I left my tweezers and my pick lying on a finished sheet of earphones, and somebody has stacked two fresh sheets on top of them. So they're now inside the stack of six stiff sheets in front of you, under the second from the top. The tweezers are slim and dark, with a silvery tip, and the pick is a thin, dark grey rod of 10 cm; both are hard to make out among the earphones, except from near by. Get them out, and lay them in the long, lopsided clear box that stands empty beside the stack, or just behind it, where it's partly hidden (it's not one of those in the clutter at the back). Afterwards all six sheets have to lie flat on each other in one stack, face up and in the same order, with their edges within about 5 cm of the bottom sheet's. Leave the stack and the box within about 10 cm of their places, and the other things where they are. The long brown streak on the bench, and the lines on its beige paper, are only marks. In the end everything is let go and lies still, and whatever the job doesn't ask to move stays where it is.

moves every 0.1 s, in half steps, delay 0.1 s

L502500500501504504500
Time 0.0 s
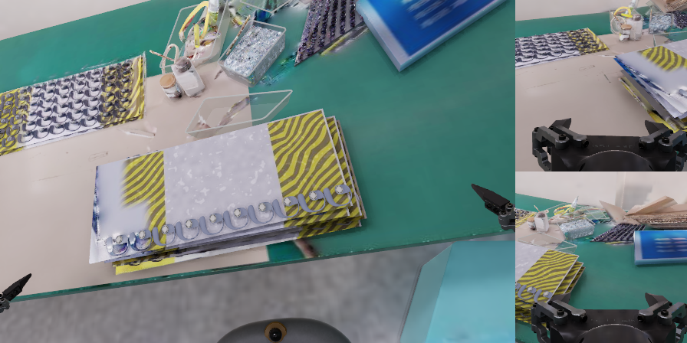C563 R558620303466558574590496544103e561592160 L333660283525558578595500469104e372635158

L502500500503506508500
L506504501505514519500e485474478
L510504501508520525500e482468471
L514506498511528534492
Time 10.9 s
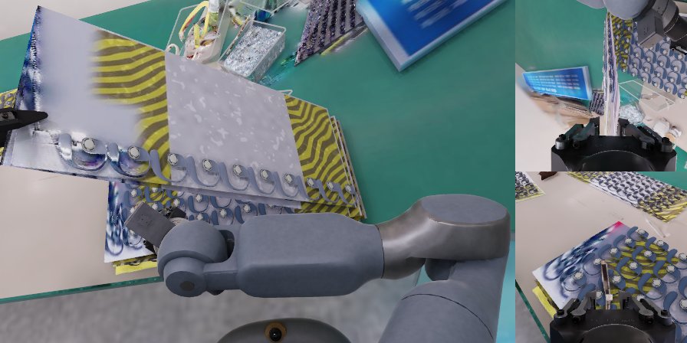C563 R408666305441570541557500582031e542624274 L420571307552564558427568490023e376491179

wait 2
R495504503
R493508505
R486518510e492476529
R482526514e488468539
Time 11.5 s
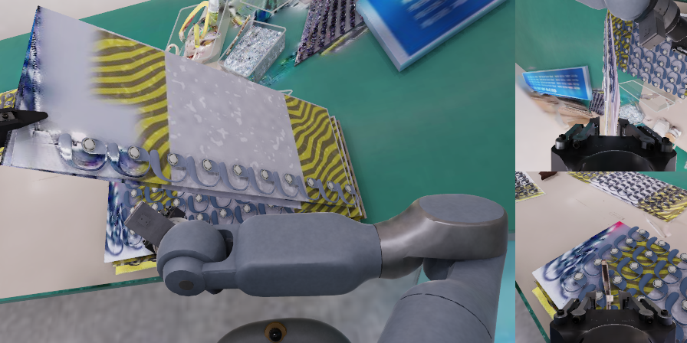C563 R407668306441570541557500582031e542624275 L420571307552564558427568490023e376491179

R483530520
R483532518500498498500
R486524514e486476528
R488518514e487466535
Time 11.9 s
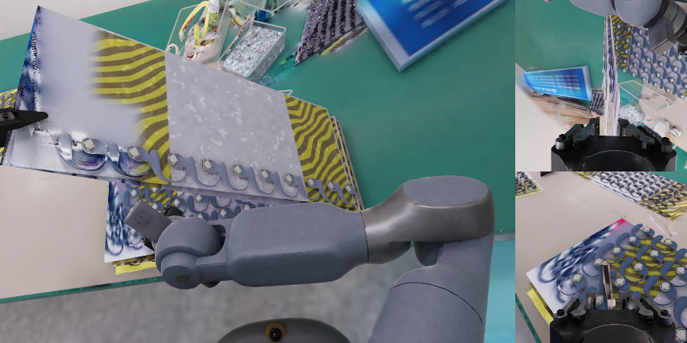C563 R403673308441570540556500583031e539620280 L420571307552564557427568490023e376491179

R492510511
R497508506
R500508502500500500470e495472521
R502506500500500500470e496464528
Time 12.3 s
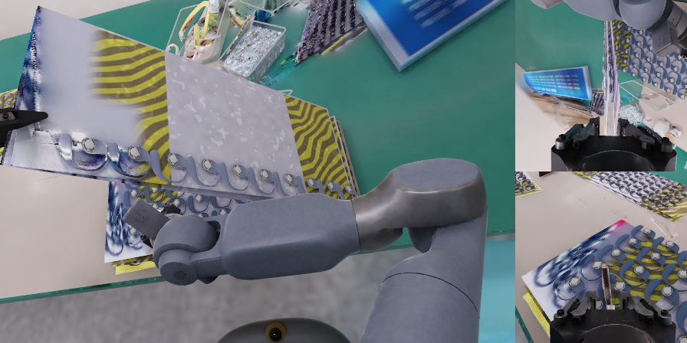C563 R401674310440569541557500582025e537616285 L420571307552564557427568490023e376491179

R504506499500498498480
R500504498500498498495
R500504498500500498495
R500504498500500500495
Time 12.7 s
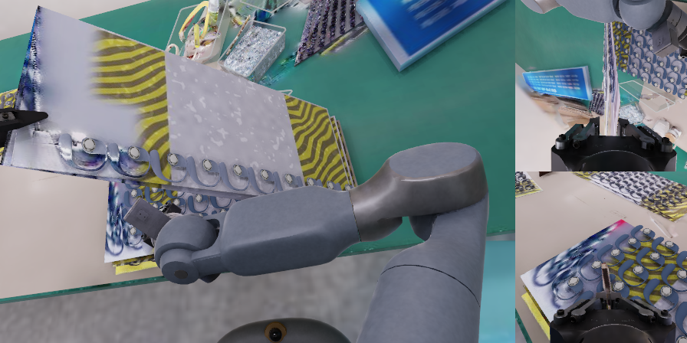C563 R402674310441569541556499583006e536612287 L420571307552563557427568490023e376491179

R505496495
R511488493
R518468488
R520450489e516458516
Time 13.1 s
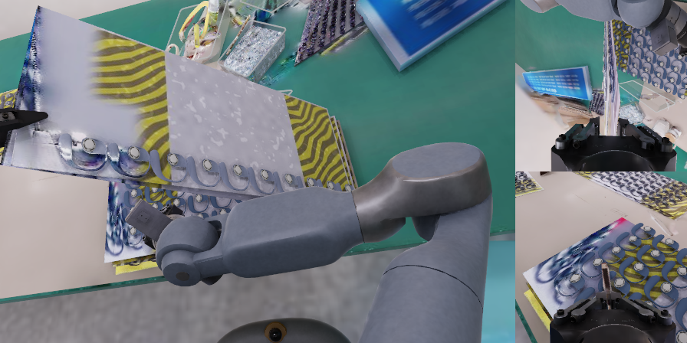C563 R403674309441570540556500583006e538611287 L420571307552563557427568490023e376491179

R514452490e511454522
R509464495
R505482497
R500490502
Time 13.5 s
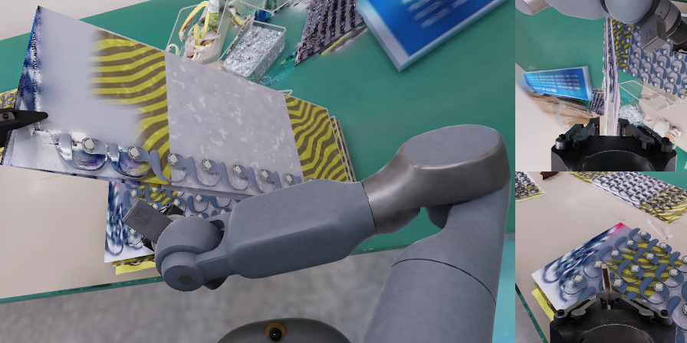C563 R406667306441570540556500583006e540606289 L420571307552563557427568490023e376491179

R499492504
R499492506
R499492506
R499494506
R500496502
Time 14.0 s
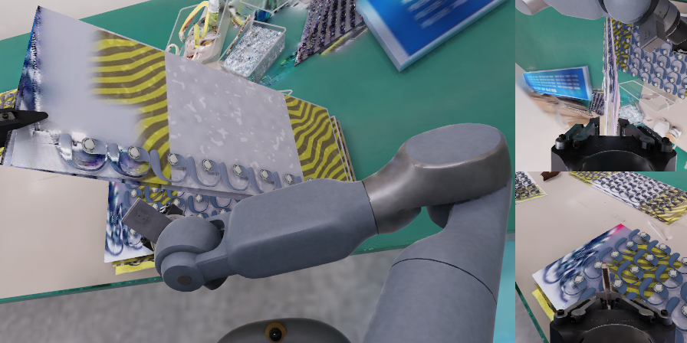C563 R406666306441570540556500583006e540605289 L420571307552563557427568490023e376491179

hold
hold
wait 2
R511498493502500502495
R520496487505500507495
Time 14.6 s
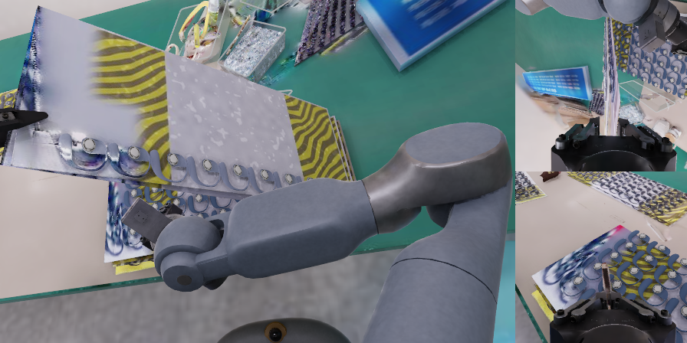C563 R407666307440569541556499583006e542605289 L420571307552563557427568490023e376491179

R543492466506498513495
R560488448508494517495
R584480435509490520495
R599474427511488522495
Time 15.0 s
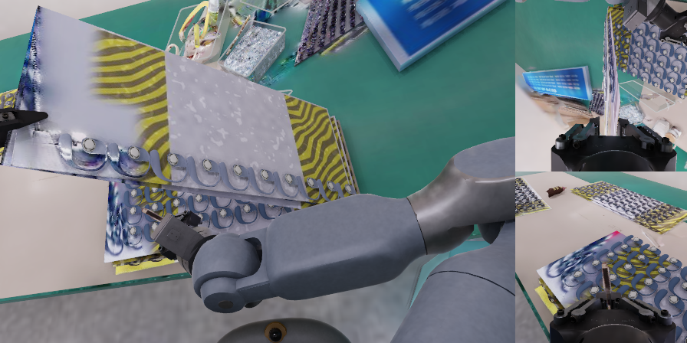C563 R416662302432559545554499584006e556601279 L420571307552563557427568490023e376491179

R613470431510486518495
R617466434506482515495e624406336
R616456450505480511495e602390321
R621458459501482508495
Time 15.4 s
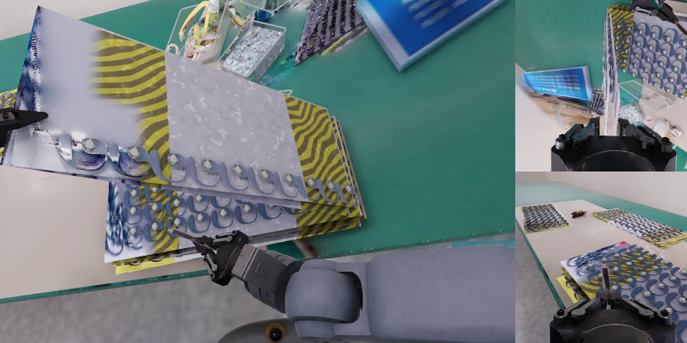C563 R438654289420545539543499590006e581585251 L420571307552563557427568490023e376491179

R619448473501482506495
R622448481504480503495
R622442497504482501495
R622442507502486498495
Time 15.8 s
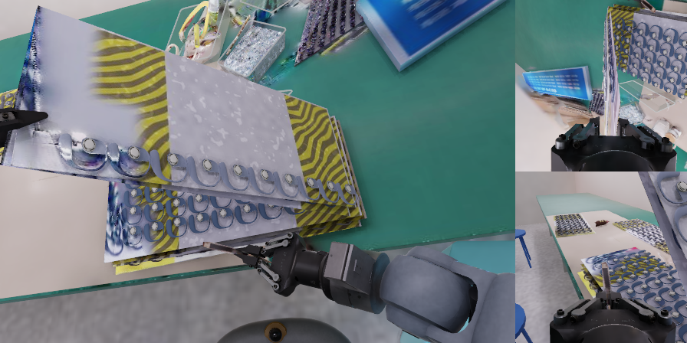C563 R461643281412541525528501596006e589562218 L420571307552563557427568490023e376491179

R617438527504488499495e482442427
R613440540502490498495e486458460
R605450559501494496495
R594452580
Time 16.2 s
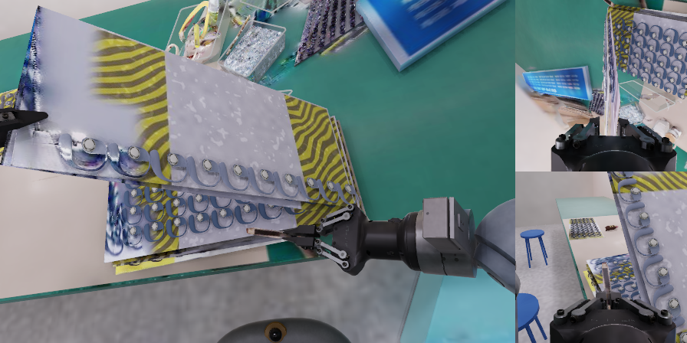C563 R483630285410540517519500598006e586553204 L420571307552563557427568490023e376491179

R574458603503500496495
R560466618501502494495
R540476631501504494495
R527484635501504492495e511548594
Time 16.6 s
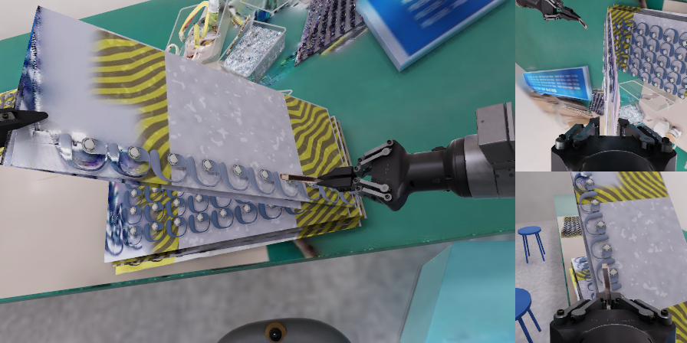C563 R496622305411543517519500598006e588559211 L420571307552563557427568490023e376491179

R511494637499504492495
R505504638497504492495
R493512636497502492495
R488512640501502492495
